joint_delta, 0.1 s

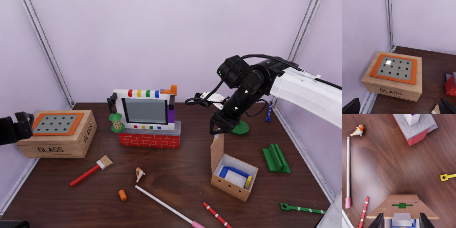R joints 36 98 100 -70 -9 -21, 299 -150 231, 21 35 -91, 86 -52 0, 43. L joints -1 33 50 -38 -11 -6, 238 430 311, 92 18 -35, 20 -98 3, 94. Camera -158 -20 663, 77 2 -64, 2 -100 -1

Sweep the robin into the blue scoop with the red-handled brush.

R497495508482502496501
